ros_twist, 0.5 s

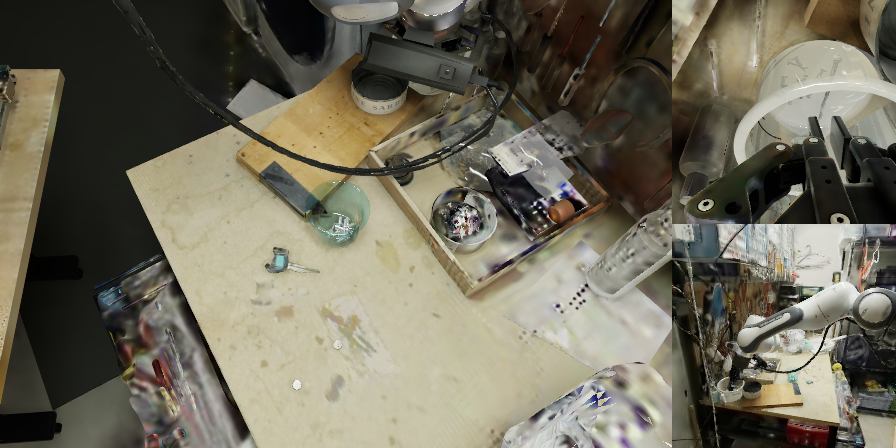R 776 165 47, 18 37 -91, -91 42 -1, 14. Camera 583 -431 673, 4 45 -89, 100 -7 1

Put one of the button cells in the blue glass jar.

twist: {linear: {x: 0.000, y: -0.001, z: -0.001}, angular: {x: 0.00, y: 0.00, z: 0.00}}
gripper: {position: 0.014}
